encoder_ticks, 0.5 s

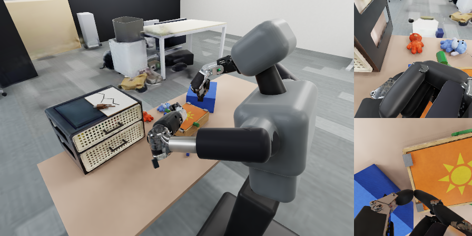R joints -103 -68 92 -86 2 -29 34, 394 -202 143, 0 0 -100, 26 97 0, 0, tips 24 39 154, 9 47 146, -2 34 79, -16 33 80, -26 24 71. L joints -84 34 -76 -84 -79 5 -28, 471 12 107, 86 -5 -50, -6 -100 0, 13, tips -24 32 158, -10 53 146, 2 34 81, 17 33 81, 27 23 72. Camera -56 613 679, 49 -64 -59, -80 -61 0
876,1278,3091,1067,2067,1719,2435,0,24,39,154,9,47,146,-2,34,79,-16,33,80,-26,24,71,1091,2429,1184,1092,1150,2101,1727,13,-24,32,158,-10,53,146,2,34,81,17,33,81,27,23,72

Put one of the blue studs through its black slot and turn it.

876,1278,3091,1067,2067,1719,2435,0,24,39,154,9,47,145,-2,34,79,-16,33,80,-26,24,71,1073,2414,1220,1153,1263,1994,1751,0,-24,32,158,-10,53,146,2,34,81,17,33,81,27,23,72
